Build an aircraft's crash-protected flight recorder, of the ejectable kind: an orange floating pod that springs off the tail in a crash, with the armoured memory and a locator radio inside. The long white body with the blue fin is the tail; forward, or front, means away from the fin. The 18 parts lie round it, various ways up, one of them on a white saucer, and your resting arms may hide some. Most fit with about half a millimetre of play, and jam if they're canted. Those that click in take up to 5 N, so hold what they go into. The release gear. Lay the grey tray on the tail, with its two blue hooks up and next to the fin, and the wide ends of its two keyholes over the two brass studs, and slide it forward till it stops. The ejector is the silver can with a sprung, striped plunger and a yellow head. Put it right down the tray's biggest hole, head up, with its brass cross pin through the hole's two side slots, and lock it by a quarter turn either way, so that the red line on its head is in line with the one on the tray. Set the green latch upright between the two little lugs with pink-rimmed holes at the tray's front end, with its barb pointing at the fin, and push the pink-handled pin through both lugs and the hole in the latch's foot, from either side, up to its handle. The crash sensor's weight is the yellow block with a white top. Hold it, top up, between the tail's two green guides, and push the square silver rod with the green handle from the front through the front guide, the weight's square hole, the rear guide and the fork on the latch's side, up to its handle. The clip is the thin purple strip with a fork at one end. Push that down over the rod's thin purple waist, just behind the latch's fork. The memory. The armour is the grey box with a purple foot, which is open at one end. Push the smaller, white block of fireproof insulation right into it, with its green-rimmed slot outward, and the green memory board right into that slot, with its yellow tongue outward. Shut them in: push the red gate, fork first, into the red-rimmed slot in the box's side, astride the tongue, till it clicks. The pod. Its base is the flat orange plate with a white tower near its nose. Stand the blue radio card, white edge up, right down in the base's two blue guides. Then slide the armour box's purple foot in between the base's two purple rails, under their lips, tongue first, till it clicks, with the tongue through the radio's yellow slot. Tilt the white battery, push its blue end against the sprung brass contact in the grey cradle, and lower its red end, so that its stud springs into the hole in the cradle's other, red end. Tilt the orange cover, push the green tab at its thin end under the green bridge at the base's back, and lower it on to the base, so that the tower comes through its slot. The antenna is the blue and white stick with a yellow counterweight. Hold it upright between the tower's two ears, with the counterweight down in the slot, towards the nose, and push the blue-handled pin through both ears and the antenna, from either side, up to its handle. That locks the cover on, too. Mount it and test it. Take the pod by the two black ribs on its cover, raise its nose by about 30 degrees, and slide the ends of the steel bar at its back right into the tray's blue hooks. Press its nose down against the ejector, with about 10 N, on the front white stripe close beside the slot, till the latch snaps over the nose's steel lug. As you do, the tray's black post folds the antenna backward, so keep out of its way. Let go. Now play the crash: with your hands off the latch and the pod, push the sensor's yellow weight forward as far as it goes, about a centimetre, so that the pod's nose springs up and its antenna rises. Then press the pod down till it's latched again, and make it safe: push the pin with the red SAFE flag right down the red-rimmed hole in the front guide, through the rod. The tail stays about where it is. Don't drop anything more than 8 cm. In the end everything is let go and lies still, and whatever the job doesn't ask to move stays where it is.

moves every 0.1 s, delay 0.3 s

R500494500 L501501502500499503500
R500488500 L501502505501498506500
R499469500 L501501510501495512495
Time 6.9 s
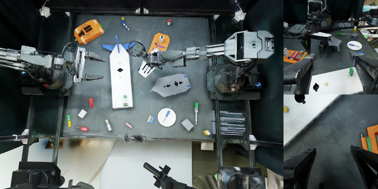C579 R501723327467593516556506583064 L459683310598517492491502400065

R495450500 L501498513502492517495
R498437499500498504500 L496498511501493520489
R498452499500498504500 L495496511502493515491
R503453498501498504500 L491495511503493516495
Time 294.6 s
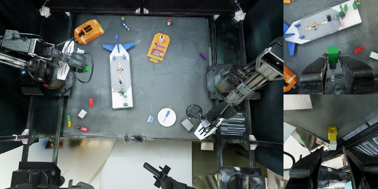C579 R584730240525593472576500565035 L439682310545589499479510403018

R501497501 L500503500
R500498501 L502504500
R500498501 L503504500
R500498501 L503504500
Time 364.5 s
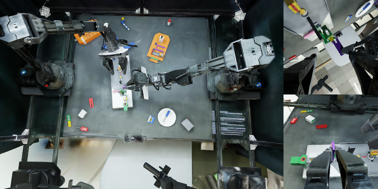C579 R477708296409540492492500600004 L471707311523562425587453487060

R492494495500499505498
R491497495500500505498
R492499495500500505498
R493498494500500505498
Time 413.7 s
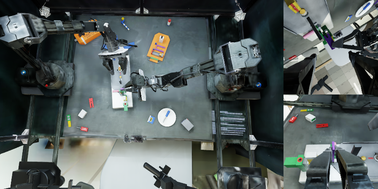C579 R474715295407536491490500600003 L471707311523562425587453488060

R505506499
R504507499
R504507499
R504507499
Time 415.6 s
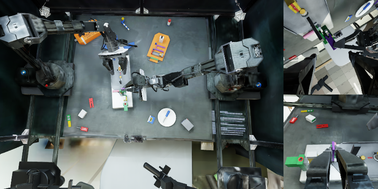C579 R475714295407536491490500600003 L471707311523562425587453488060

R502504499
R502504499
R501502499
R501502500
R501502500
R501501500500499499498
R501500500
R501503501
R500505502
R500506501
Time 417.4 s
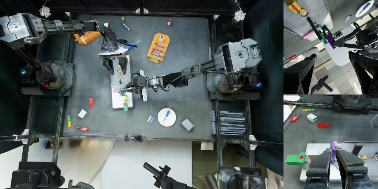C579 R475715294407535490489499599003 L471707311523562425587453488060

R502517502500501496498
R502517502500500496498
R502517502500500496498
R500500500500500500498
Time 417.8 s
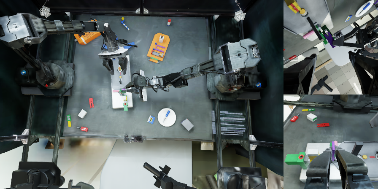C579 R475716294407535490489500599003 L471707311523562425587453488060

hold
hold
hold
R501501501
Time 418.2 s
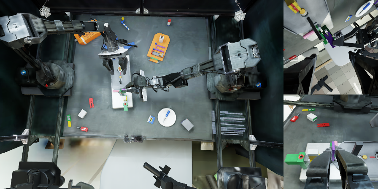C579 R475716294407535490489499599003 L471707311523562425587453488060

hold
R502502501
R502503500
R501503501
R501504501
R501506501
R501508501
R500500500500500500498
R500500500
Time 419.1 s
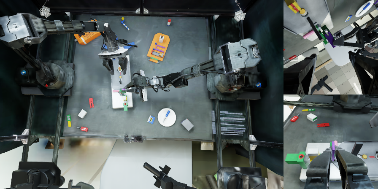C579 R475715294407534490489499599003 L471707311523562425587453488060

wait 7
R499502500
R498504500
R498506500
R497506500
R497508500
R497508500
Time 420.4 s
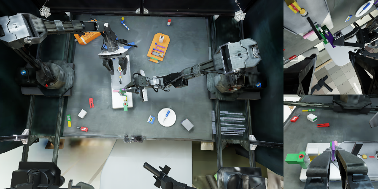C579 R475715294407534490489499599003 L471707311523562425587453488060

R496508500
R497507500
R497508500
R498507500
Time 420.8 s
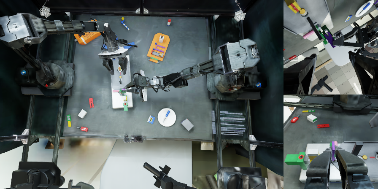C579 R475716294406533490489499599003 L471707311523562425587453488060

R498507500
R500500500500500500498
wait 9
R500499500
R500497500
R500497500
R500498500
R500498500
R499497500
R500498500
R500498500
R500498500
R500498500
R500498500
R500498500
R500498500
hold
hold
R499498500
R499498500
hold
hold
hold
hold
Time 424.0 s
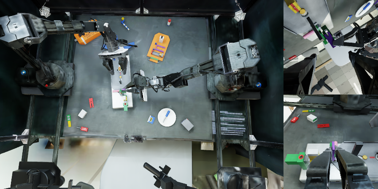C579 R475716294406533490489499599003 L471707311523562425587453488060

R500498500500500499498
R500497501500501498498
R500497501499501497498
R500497500
R499496500499501499498
R499496500
R498496499
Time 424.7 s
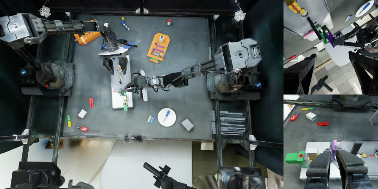C579 R475716295407536490489500599003 L471707311523562425587453488060

R498496499
R498496498
R498496498
R498496498
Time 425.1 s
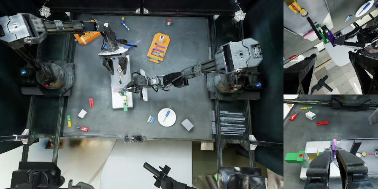C579 R476716295408538491491501600003 L471707311523562425587453488060

R498496498
R498496498
R498496498
R498496498
R498496498
R499496499
R499497499
R499498499
R500498499
R500498499
R500498499
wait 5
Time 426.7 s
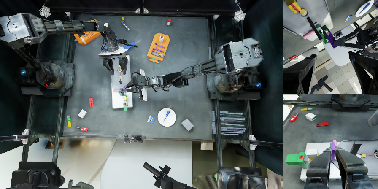C579 R475715295408537491491501600003 L471707311523562425587453488060

hold
R500500499501500501498
R501500498
R501501498
R501502499
R501503500
R501503501
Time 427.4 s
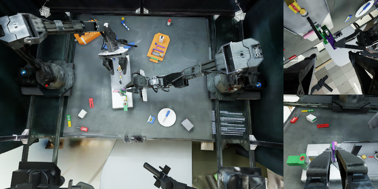C579 R475714294407536491491500600003 L471707311523562425587453488060

R501503501
R501503500
R501503500
R501503501
R501503500
R501503500
R501503501
R501503501
R501503501
R501503501
R501503501
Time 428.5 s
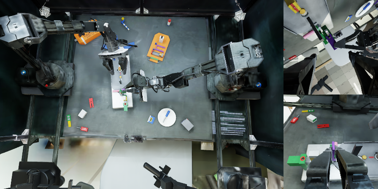C579 R475714294407535491490500600003 L471707311523562425587453488060

R501503501
R501503501
R501503501
R501503501
R501503501
R501503501
R501503501
R501503501
R501503501
R501503501
R501503501
R501503501
R501503501
R501503501
R501503501
R501503501
R501503501
R501503501
R501503501
R502505503501501499498
R503508504
R503507503
R502506503
R502506502
R502505502
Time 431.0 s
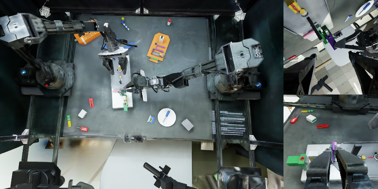C579 R475714294407535491491500600003 L471707311523562425587453488060

R502506502
R502506502
R502506501
R502506501
R502506501
R502505502
R502505502
R501505502
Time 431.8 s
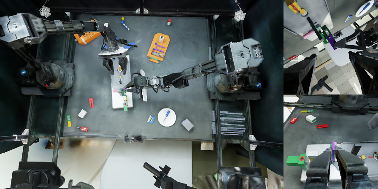C579 R475714295407535492491500600003 L471707311523562425587453488060

R501505501
R501504502
R501504502
R501504501
R501504502
R501504501
R501504501
R501503501
R501503501
R501503501
R500503501
R500503501
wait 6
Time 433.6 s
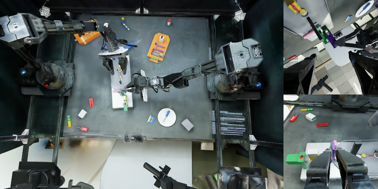C579 R476715295407536492491500600003 L471707311523562425587453488060

hold
R500501501
R499504501
R499505501501500499498
R500506500
R499505499
R499506499
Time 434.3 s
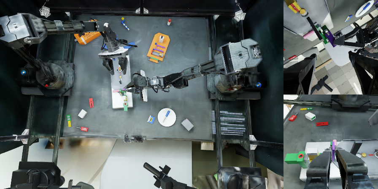C579 R476716295407536492491499600003 L471707311523562425587453488060

R499506500
R499505500
R500504501
R500503501
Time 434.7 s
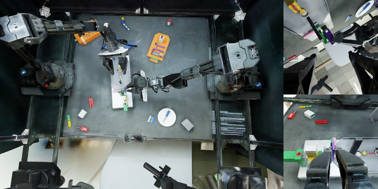C579 R476718295407537492491499600003 L471707311523562425587453488060

R500504501
R501505501
R501505501
R501504501
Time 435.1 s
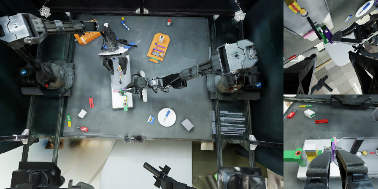C579 R475719295407537492491498600003 L471707311523562425587453488060

R500500500500500500498
R500500500
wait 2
R500501500500500500520 L497498501503502499500
R500500500500500500520 L495496500505505498500
R501498500500500500514 L488489501513511493500
R500495500 L483483501521516489500
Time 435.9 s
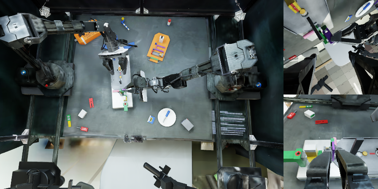C579 R475719295407536492491498600003 L471707311523562425587453488060

R500485500 L477479500526519487500
R500475500 L473479500528521487500
R503464505500501500500 L470480501528521486500
R507458510501501498500 L468481501528522486500
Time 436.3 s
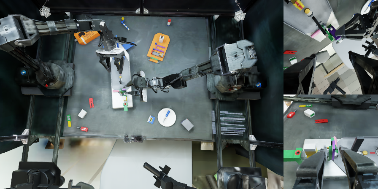C579 R475719295407537492491498600022 L467705312520570432582450473060

R519470527504504492500 L467482502529521486500
R531484543506507487500 L466482503529521487500
R539498557505509483505 L466482503528521486500
R542504562503510482505 L466483504528522486500
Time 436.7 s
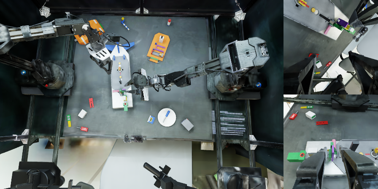C579 R478712296409541492490497599022 L455695312520588457559454434060

R542507565502511481507 L467484502527522485500
R541507565502512482505 L469484501526523485500
R540507565500512482505 L474486499523522486500
R539506565499512483500 L478488498520522487500
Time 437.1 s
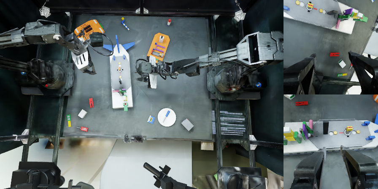C579 R491712315420560504499492600028 L442688313530594482531472409060

R539505566496513485500 L486493498514516491500
R537503565495514487500 L494497499509510495500
R535500566494515488500 L500501501505504499500
R535501565493514488500 L502503502503502500500
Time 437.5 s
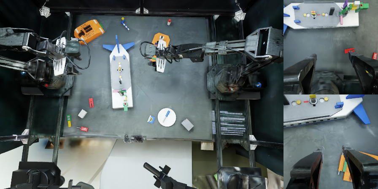C579 R507718337439578514511491599033 L432681312545589495503494400060

R534504560492512489500 L503504501
R533505557491512490500 L504504500
R521502540494508494500 L504504500
R511500525496505497500 L504504500
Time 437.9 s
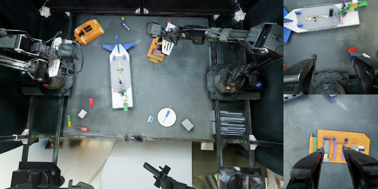C579 R520720357453587517524494597033 L430680312548588497497498400060

R502497511 L504504500
R498496506 L504504500
R497496505 L504504500
R497496504 L504504501
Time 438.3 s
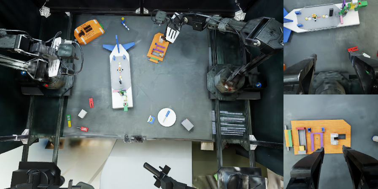C579 R530722371465593513534500594033 L430680312548588497497499400060

R497496504 L504504500
R497496504 L503502501
R498496505 L502502500
R497496504 L502502500
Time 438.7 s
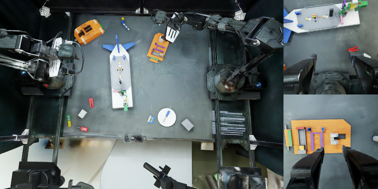C579 R530722371465593513534500594033 L430680312548588498497499400060

R497496504 L502502500
R497496504 L502502500
R498496505 L501502500
R497496504 L501502500
R498497504 L501502500
R499498504
R498497504
